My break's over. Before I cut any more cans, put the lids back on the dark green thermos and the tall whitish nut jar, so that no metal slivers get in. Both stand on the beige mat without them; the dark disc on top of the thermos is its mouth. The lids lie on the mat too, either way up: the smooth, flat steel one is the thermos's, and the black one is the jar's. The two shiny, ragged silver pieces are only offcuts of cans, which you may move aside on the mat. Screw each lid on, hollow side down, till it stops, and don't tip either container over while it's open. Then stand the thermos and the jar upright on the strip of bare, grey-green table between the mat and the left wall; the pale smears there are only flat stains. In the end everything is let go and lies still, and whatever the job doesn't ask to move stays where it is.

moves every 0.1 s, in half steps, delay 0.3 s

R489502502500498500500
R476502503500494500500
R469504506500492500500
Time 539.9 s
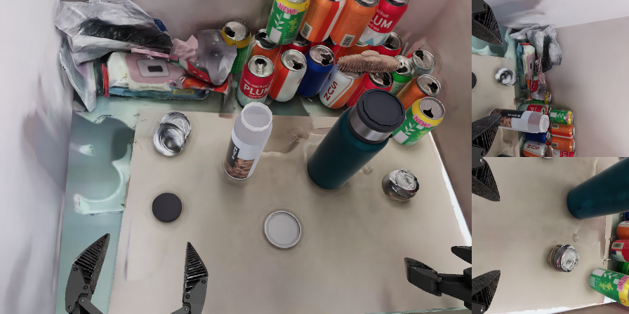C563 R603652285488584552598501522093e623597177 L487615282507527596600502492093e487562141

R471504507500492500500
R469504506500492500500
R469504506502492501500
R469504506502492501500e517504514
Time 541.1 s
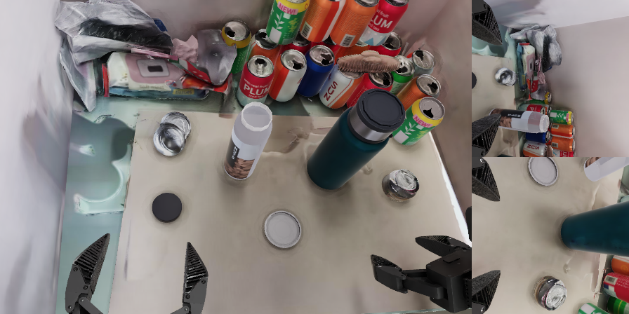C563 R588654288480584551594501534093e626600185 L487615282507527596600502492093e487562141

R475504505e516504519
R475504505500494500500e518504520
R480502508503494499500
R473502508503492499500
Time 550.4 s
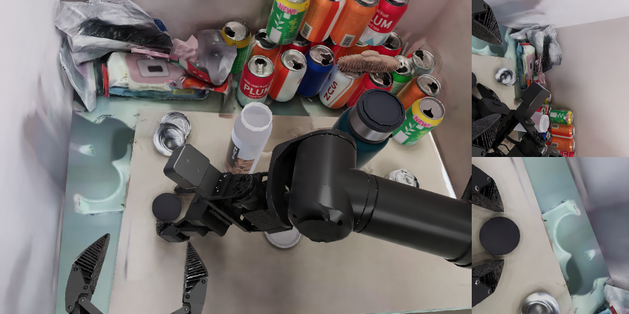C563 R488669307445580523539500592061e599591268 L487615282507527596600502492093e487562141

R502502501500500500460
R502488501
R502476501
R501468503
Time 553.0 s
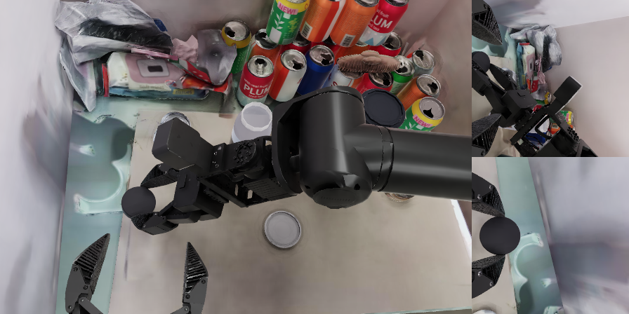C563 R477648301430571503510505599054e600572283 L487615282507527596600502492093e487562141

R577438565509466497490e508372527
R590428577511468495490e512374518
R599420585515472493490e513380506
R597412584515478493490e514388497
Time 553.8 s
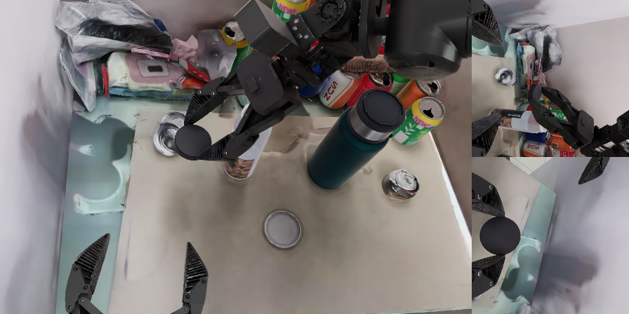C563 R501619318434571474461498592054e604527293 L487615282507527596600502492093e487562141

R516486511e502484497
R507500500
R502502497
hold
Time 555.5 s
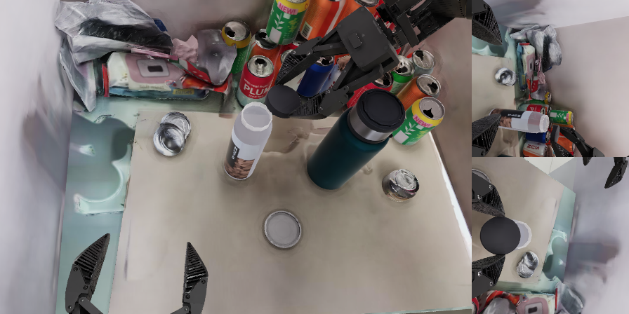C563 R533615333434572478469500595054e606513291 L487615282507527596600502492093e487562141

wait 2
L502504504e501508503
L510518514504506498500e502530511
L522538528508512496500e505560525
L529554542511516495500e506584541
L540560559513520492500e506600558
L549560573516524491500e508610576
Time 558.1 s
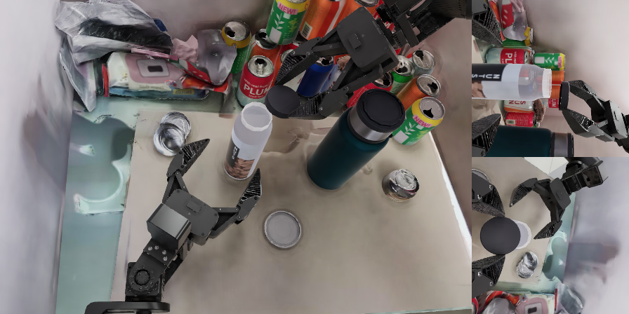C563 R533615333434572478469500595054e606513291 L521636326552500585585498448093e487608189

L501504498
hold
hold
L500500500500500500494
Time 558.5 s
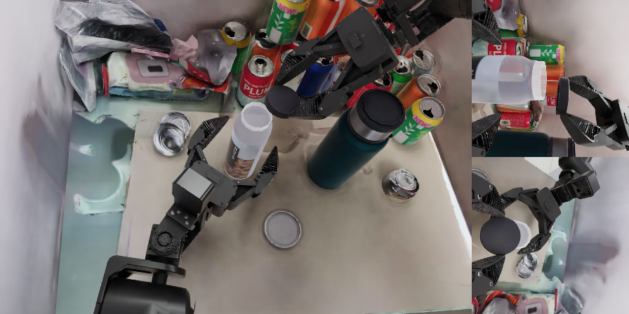C563 R533615333434572478469500595054e606513291 L527636334555500584584499445093e482609199

L500500500500500500494
L500500500500500500494
L500500500500500500487
L500500500500500500487
L500500500500500500487
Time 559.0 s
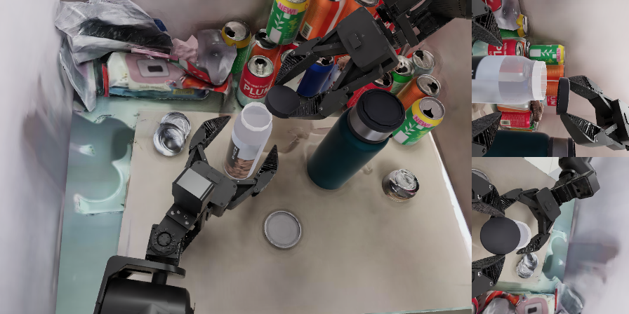C563 R533615333434572478469500595054e606513291 L527636334555500584584499445089e482609199

L500500500500500500487
L500500500500500500487
L500500500500500500487
L500500500500500500487
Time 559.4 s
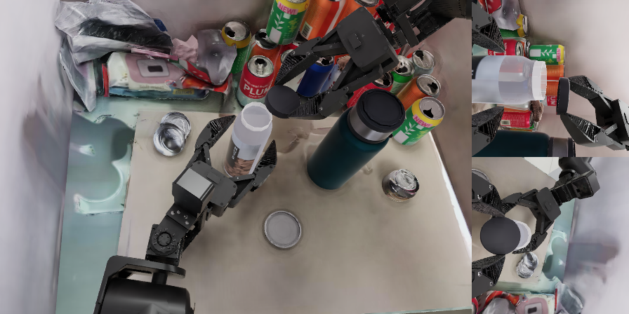C563 R533615333434572478469500595054e606513291 L527636334555500584584499445074e482609199

L500500500500500500487
L500500500500500500487
L500500500500500500487
L500500500500500500494
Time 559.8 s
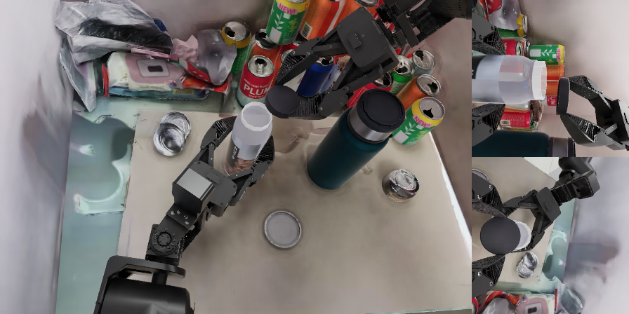C563 R533615333434572478469500595054e606513291 L527636334555500584584499445060e482609199

L500500500500500500494
L500500500500500500494
L500500500500500500504
hold
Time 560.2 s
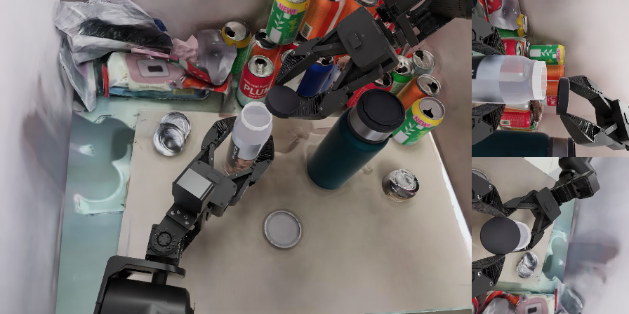C563 R533615333434572478469500595054e606513291 L527636334555500584584499445059e482609199

hold
R489504498
R480508494
R475510490
R485508494e519514504
R487508494e528518505
R482504498
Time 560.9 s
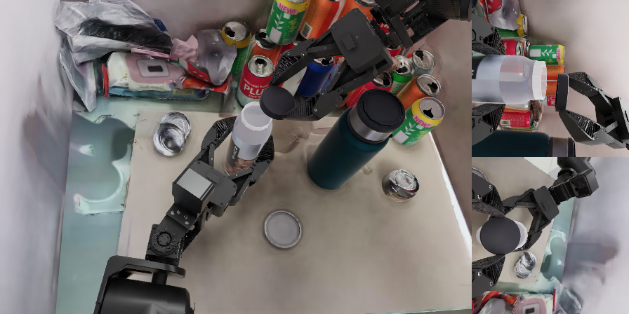C563 R530615332434572478468499595054e606514291 L527636334555500584584499445059e482609199

R482506495
R488510496
R489510498e518520505
R489510498e525524505
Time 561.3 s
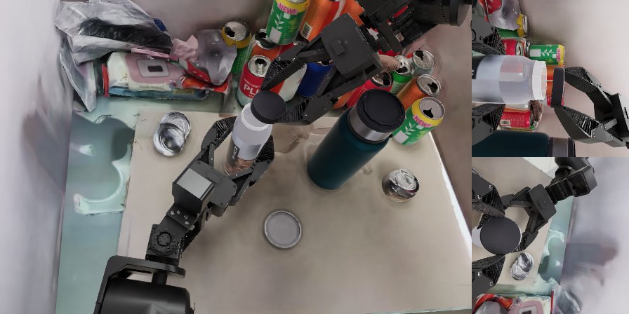C563 R527617331434572478468500595054e608516292 L527636334555500584584499445059e482609199

R488500499
R489500498
R494504498
R494504498e516516501
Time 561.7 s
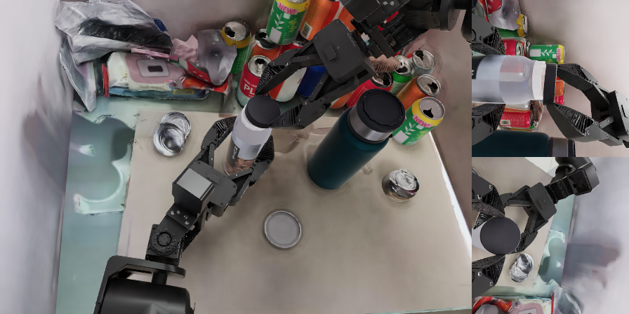C563 R525618330434572478468500595054e610519292 L527636334555500584584499445059e482609199

R492504497e520518502
R489498498
R492498497
R494500498502500494490
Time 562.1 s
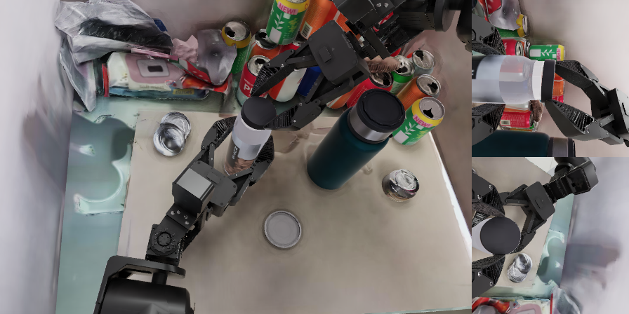C563 R524619330435573478468500595054e611520292 L527636334555500584584499445059e482609199

R495502497504500488490
R495500497505498486490e496490499
R497500498505498486490e498494499
R494500498502500494490
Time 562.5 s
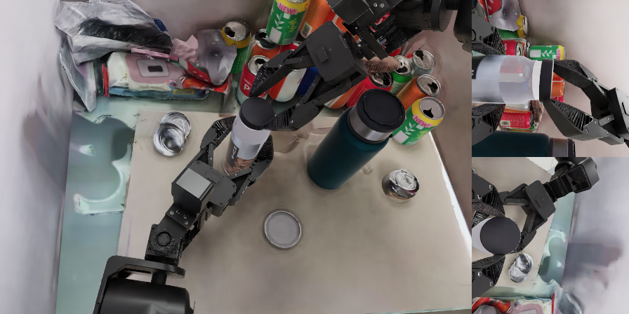C563 R523620330437575479469500595054e611520292 L527636334555500584584499445059e482609199

R496504499
R497508501
R498510499e517522504
R500508500e519524504
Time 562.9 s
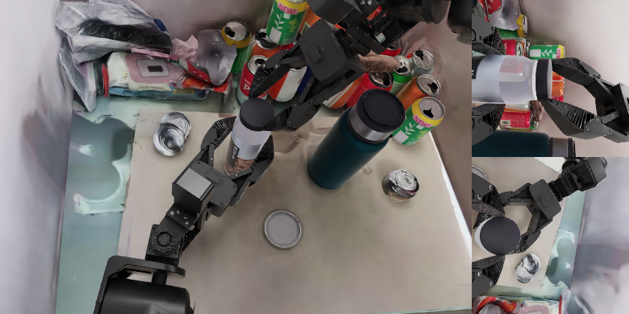C563 R523620330443580481468500595054e610519292 L527636334555500584584499445059e482609199

R498504499
R498504499
R500504500
R500504500
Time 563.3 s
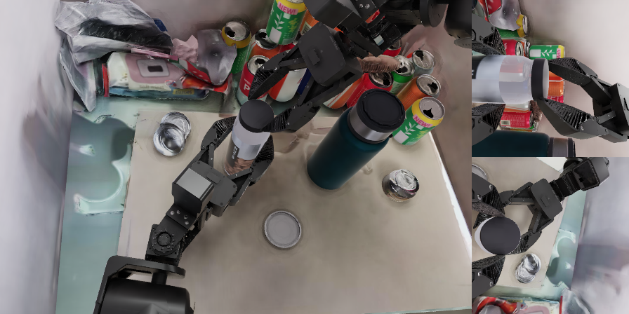C563 R523621330443580481468500595054e612521293 L527636334555500584584499445059e482609199

R500504500
R500504500
R500504500
R500504500
R500504500
R500504500
R500504500
R500504500
R500504500
R500504500
R500504500500506500490 L500500500500494500500
R500502500500512500490 L499500502500488500500
R500502500498520499490 L500500500500482500500e491496489
R501502498498524499490 L500500500500480500500e482496490
R502502497500528500490e532496496 L502500497500480500500
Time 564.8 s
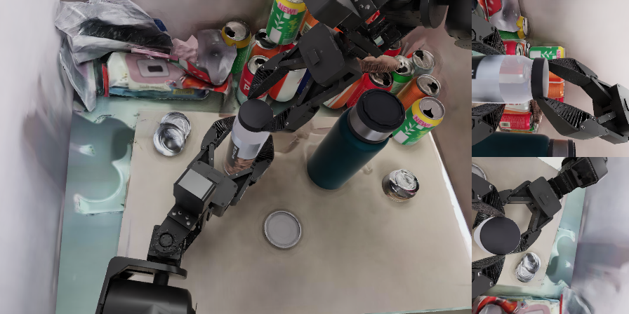C563 R523621330442580482470499595054e613521293 L527636335552500585585500448059e482609199

R502502497500532500490e535498495 L501500496500476500500
R499502497497536501490 L499500497499474497500e507498490
R501502498498538499490 L501500496499474497500e497498498
R506502499500540500490 L505500496500478500500
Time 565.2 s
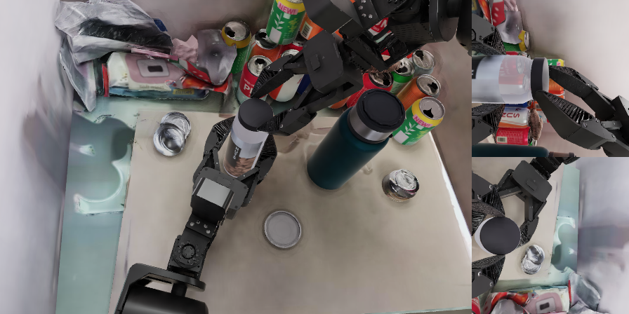C563 R523621331440580494488499599054e617519292 L526636336538501592592501462060e483609197

R506502499500540500490 L505500496500478500500
R503502499498540499490 L504500498499476497500
R503502499498540499490 L502500497499474497500e506502512
R503502499500538500490 L502500497499474497500e498504518
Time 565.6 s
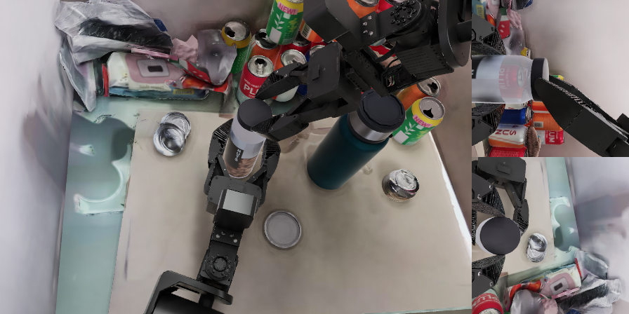C563 R523621331441580510517500599055e621517291 L524636336520500598598501480060e485609196

R504502501500540500490 L506500499500478500500
R502502501500540500490 L503500499500476500500
R502502501499540502490 L501502498500474500500e520504524
R502502501499540502490 L501502498501474498500e510506531
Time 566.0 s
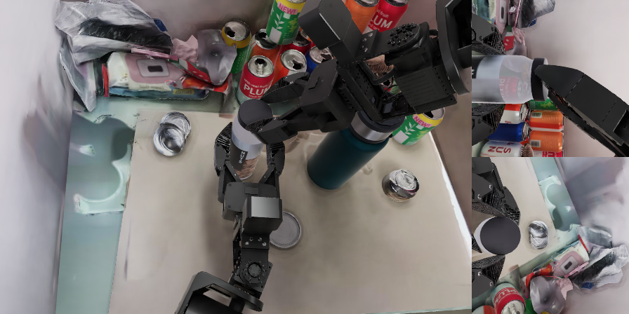C563 R523621331446580527544500590055e623518290 L524636335501500600600500499060e489610197

R502502501499540502490 L503502499500476500500
R500502500500540500490 L501502498498480499500
R498500499499540502490 L500502500498486499500e499502526
R495500494499530502490 L497502501500494500504e475504529
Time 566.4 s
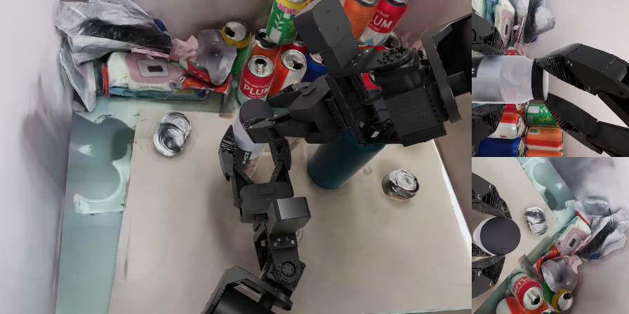C563 R524621331456580541568499573055e623521291 L523636335482500598598500518060e493611201

R495500494499522502490
R493502493499510502490
R492502494 Le490500508
R493500495 L497502501500498500504e492500509
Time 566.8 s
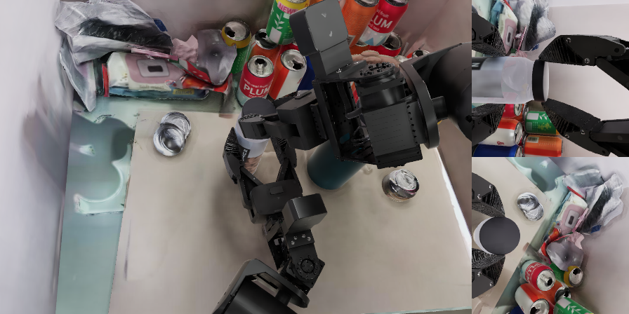C563 R525621332469580552585499553055e620525292 L523636335475500597597500525060e494611205

R493500495
R493500495
R493500495
R493500495
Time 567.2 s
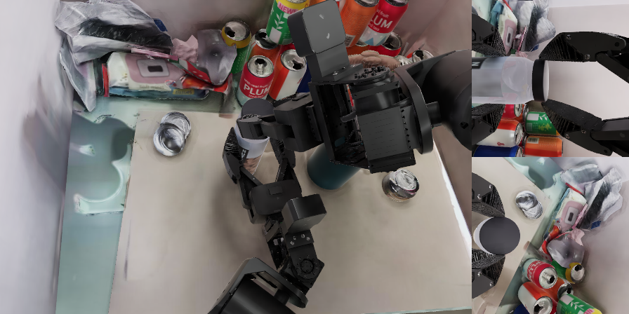C563 R525622332470580553586499551055e619526293 L523636335474500597597500526059e493611206

R495500494
R495500494
R496500495
R496500495
R496500495
R496500495
R496500495499500502538
R496500495499500502538
R498500496498500499535
R505502503499502497518
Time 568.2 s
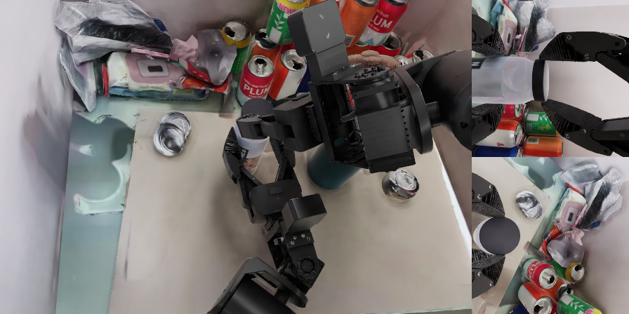C563 R524622332470580552586499551056e619526293 L523636335474500597597500526059e493611206

R507502507501502498505
R510502510
R510502510
R510504507
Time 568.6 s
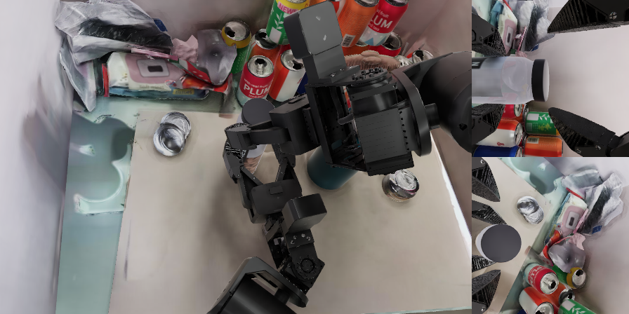C563 R523621330469580551586501551092e619526293 L523636335474500597597500526059e493611206

R510504507
R510504507
R510504507
R510504507
R508502506
R507500505
R503500502
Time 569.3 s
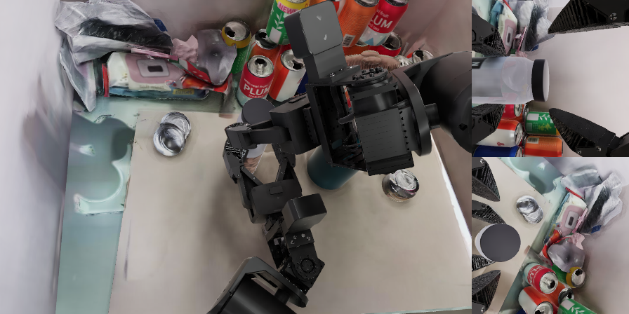C563 R523621331469580551586501551092e619526293 L523636335474500597597500526059e493611206

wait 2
R503452507e511476495
R502360508e531434483
R493320507e535422478
R488382506507498505500e520452485
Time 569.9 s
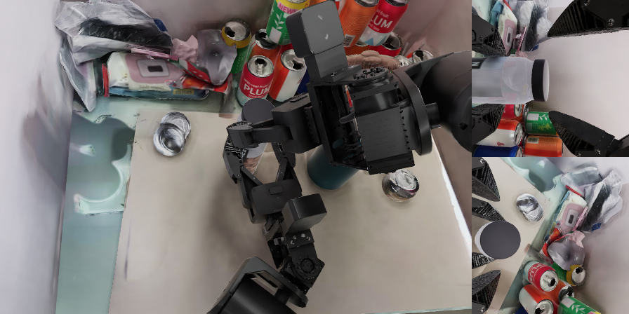C563 R524621331470580551586500551092e620525292 L523636335474500597597500526059e493611206

R497468498
R502502497
hold
hold
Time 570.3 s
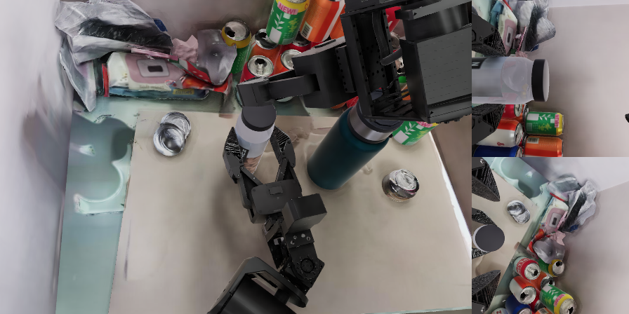C563 R524597332469580552586500551092e624516290 L523636335474500597597500526059e493611206

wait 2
L500488500e496500495
L500464500e492498487
L502452501e490498486
L503460502e495500494
L502482501
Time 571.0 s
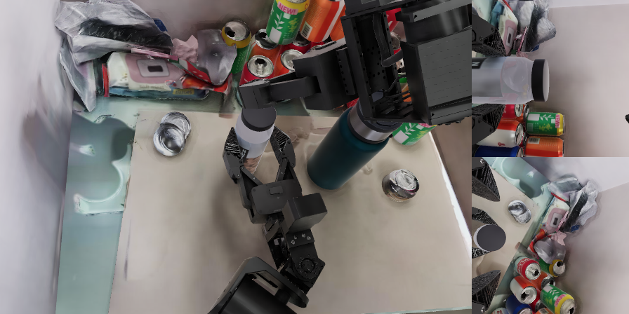C563 R524598331469580552586500551092e624515290 L523636335474501597597501526059e493611206

L502492501
L503490502
L503490502
L503492502
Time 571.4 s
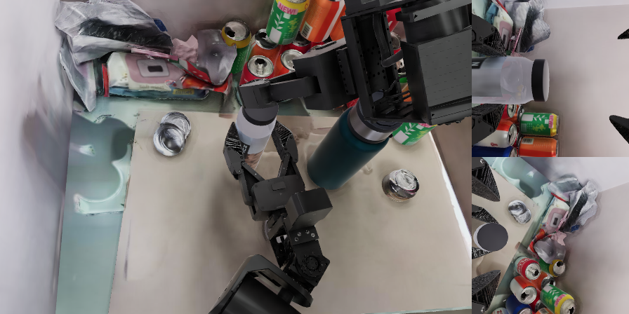C563 R524598331469580552586500551092e624515290 L523631335474501597597500526059e492611204

L503492502
L503492502
L503492502
L503492502
L503492502
L503494502
L502496501
hold
L450500485499486497500e497498483
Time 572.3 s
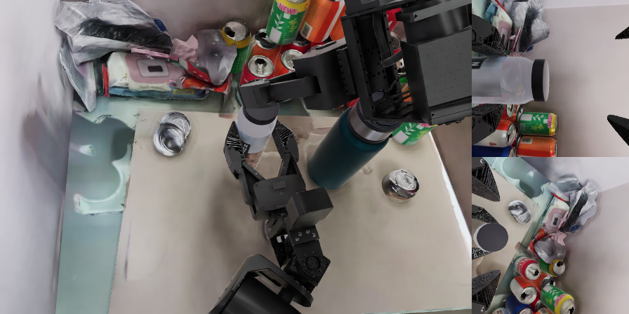C563 R524598331469580552586500551092e624515290 L523631335474501597597500526059e492611204

L337502441499452497500e493492447
L250506391500428500500e489486417
L286506391499438502500e491484426
L396504440499470502500e494490462
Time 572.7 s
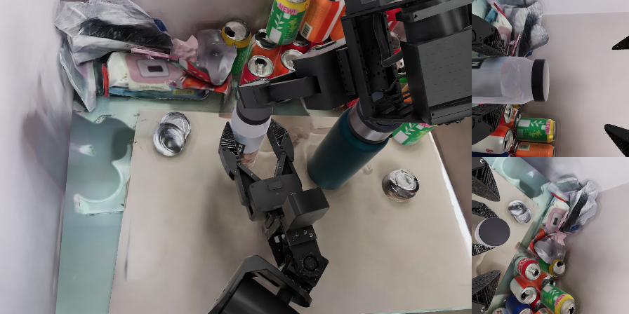C563 R524598331469580552586500551092e624515290 L515630332466500594594499534059e491611202

L476500486500494500500
L498500499
hold
hold
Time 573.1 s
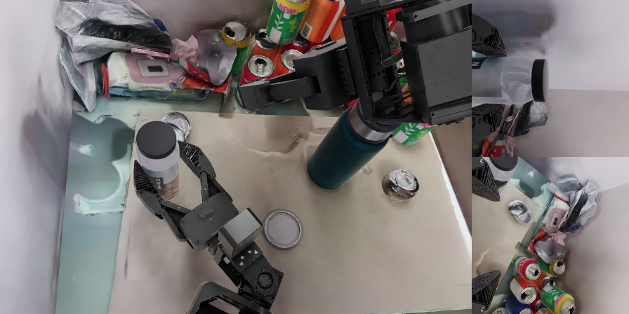C563 R524598331469580552586500551092e624515290 L483631317438500578578499562059e490609192

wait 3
L431502470500478500500e498496489
L314498403500440500500e493490471
L288494378499432502500e491488464
L383494427499462502500e493492478
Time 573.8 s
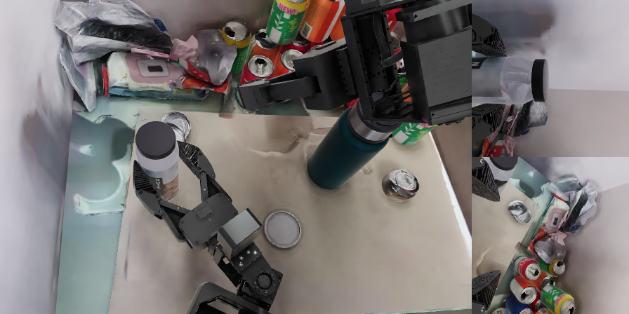C563 R524598331469580552586500551092e624515290 L481631316436500577577499564059e489608191

L470496480500490500500
hold
hold
hold
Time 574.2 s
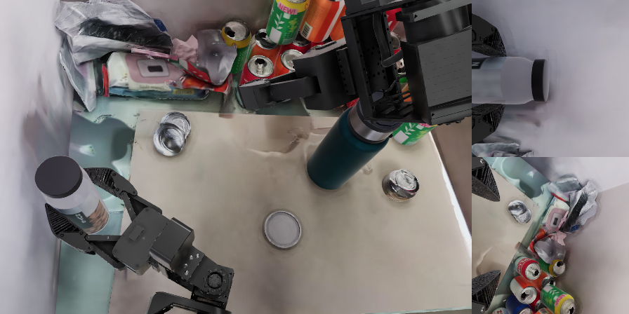C563 R524598331469580552586500551092e624515290 L452630300415500552552500585059e488607187

hold
L500526500500500500490
L500548500
L500544500e474506523
L501524503e469504520
L502504508
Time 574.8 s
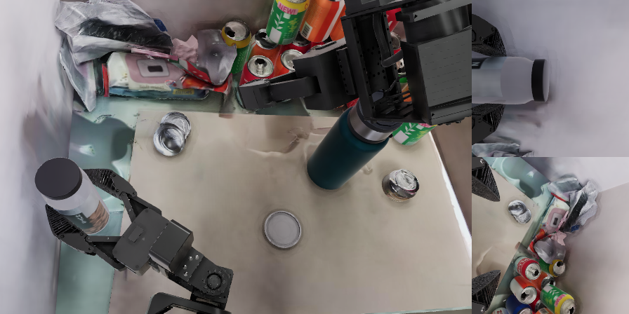C563 R524598331469580552586500551092e624515290 L452632300415500552552499585058e488607187

L503504502
L503504499500500500524
L502504501500500500524
L500504500498500499520
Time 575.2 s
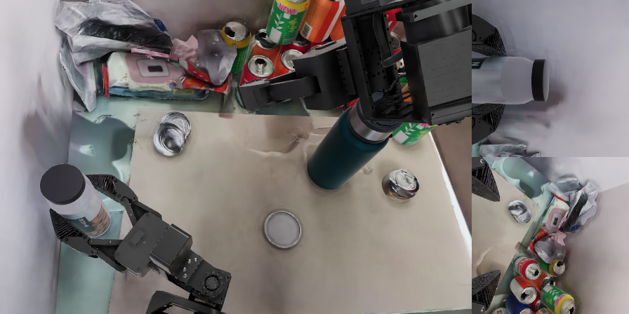C563 R524598331469580552586500551092e624515290 L452636300415500552552499585058e485608190

L500500500500500500509
hold
hold
hold
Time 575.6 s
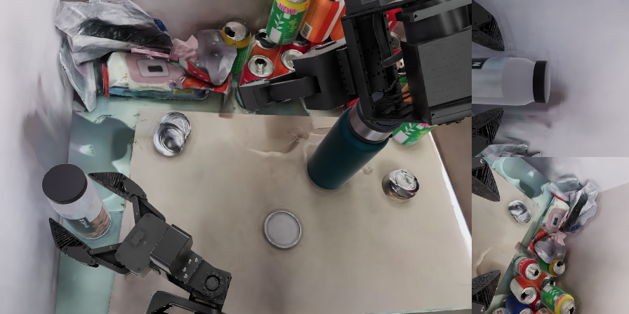C563 R524598331469580552586500551092e624515290 L452637300415500552552500585080e485608190

hold
L526502484500500500506
L545502473500500500506
L555506470498502499505
L531502483
L525502485499500497506
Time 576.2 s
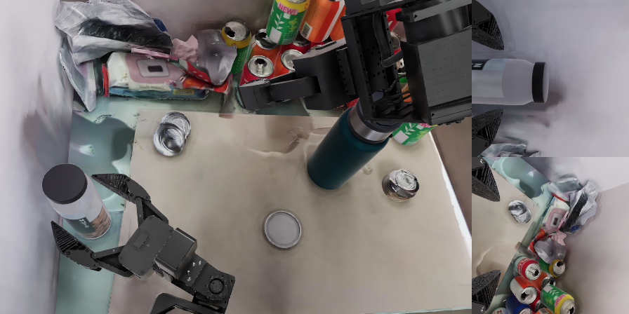C563 R524598331469580552586500551092e624515290 L455637298415499552552500585083e485608190

L525498485501498498505
L527500485501500498505e503498495
L521502488e499498497
L517502490
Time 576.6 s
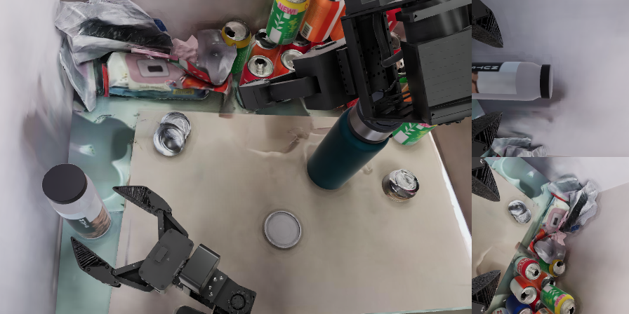C563 R524598331469580552586500551092e624515290 L461637294415500552552500585088e488607187

L516502491
L516502491
L516502491
L514502490
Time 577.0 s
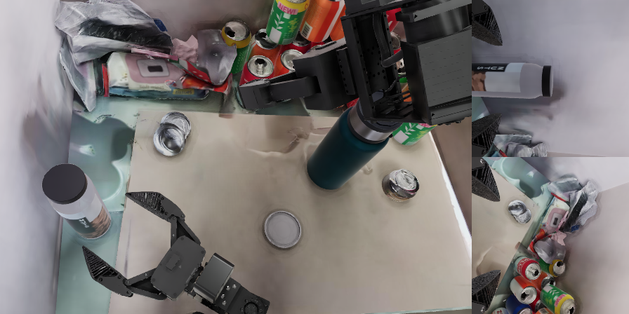C563 R524598331469580552586500551092e624515290 L465637292415500552552499585091e489607186

L509502494
L504502498
hold
hold
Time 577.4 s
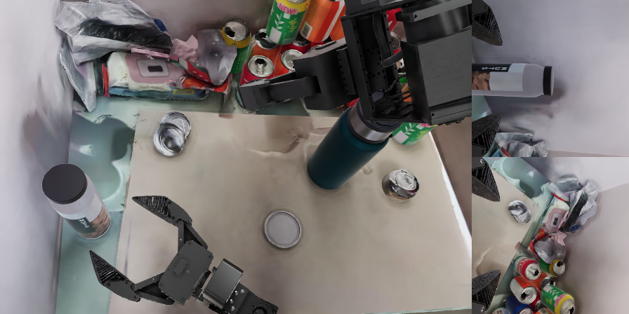C563 R524598331469580552586500551092e624515290 L468637290415500553553499585091e490607186

hold
L502504501497498498500e502500501
L504514508491498492500e501502506
L510524517485498483500e498504513
L523532526480498476500e495506521
L541536533475502473500e495508525
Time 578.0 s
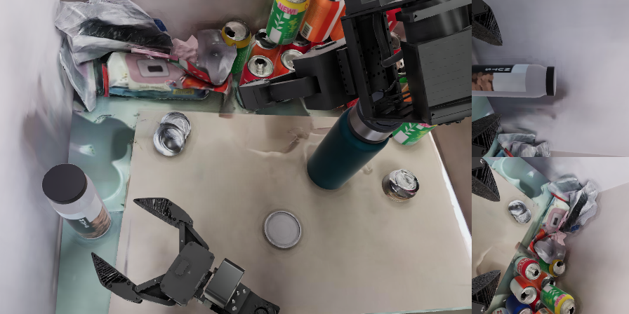C563 R524598331469580552586500551092e624515290 L468638290414503552552501586091e490607186

L560536536472510471500e495508528
L578534534468516468500e493508527
L593526530470522470500e495508528
L598512526476526471500e493506527
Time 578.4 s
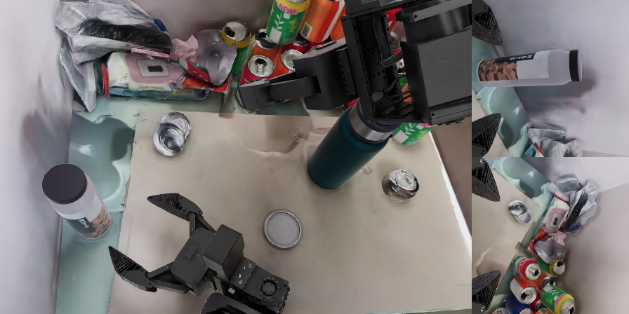C563 R524598331469580552586500551092e624515290 L474647294417527549552507585091e490608189

L592504518480526476500e494506523
L573496514486522485500e496504519
L546494510491514492500e498502513
L518496505498506496500e498502506
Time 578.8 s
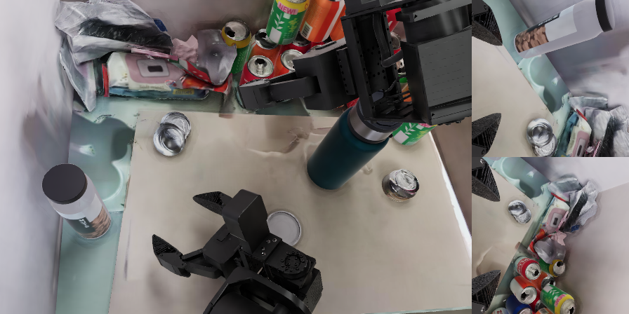C563 R524598331469580552586500551092e624515290 L492654299434554551567513573091e489609194

L504496505
hold
hold
hold
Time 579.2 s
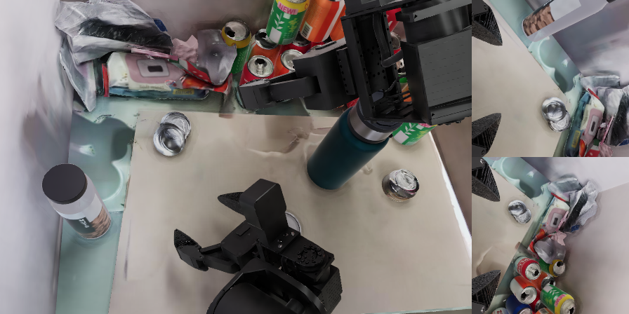C563 R524598331469580552586500551092e624515290 L500654300441561553573513567091e489610196

L507502505498504499500e501500503
L523514509491512496500e498502511
L544528513484522491500e497504522
L564536520479532488500e496504531
L581542517473542486500e496506538
L595538510473550483500e494504544
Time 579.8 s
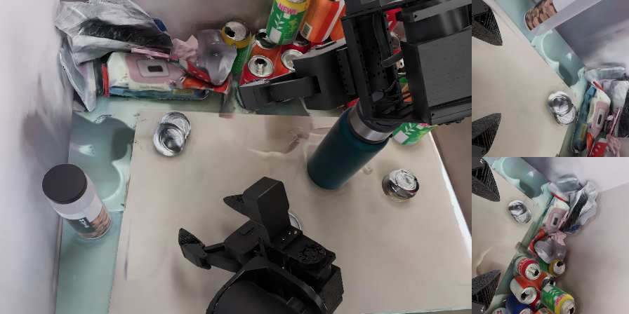C563 R524598331469580552586500551092e624515290 L505657301446565554578514561091e488610198

L601528502474552482500e494504544
L599518490476552481500e494502544
L591506485481550482500e493500542
L575500479484544484500e494500537
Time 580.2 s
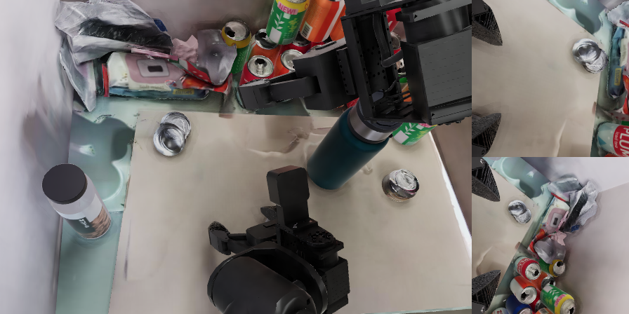C563 R524598331469580552586500551092e624515290 L523665302473580553595513530091e487611205

L556494483488534489500e496500531
L530494492495520494500e498500520
L510498500498508499500e499500509
hold
